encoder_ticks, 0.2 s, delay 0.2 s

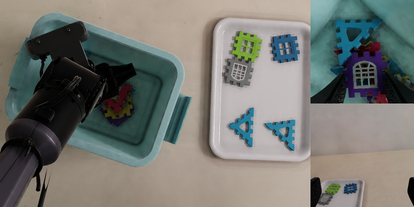R joints -3 -1 0 5 12 1, 188 -282 225, 99 11 -12, 9 -99 -12, 100. L joints -26 108 -62 4 43 -49, 322 174 44, 9 2 -100, 41 -91 2, 44. Camera 264 103 729, 5 -6 -100, 3 -100 7
2012,2037,2049,2106,2182,2065,100,1757,3280,1346,2090,2538,1486,44

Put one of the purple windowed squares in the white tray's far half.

2012,2037,2049,2106,2182,2065,100,1650,3207,1211,2119,2712,1457,38
